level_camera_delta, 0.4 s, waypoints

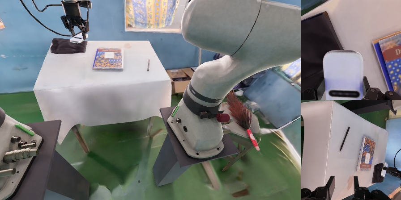R 230 192 853, -68 67 -30, -62 -74 -27, 35. L -370 355 780, 1 100 -1, 98 -1 -21, 62. Camera 445, 9 73 68, 99 -12 0

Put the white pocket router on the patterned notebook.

R500500500500500500501 L649515450501500501460
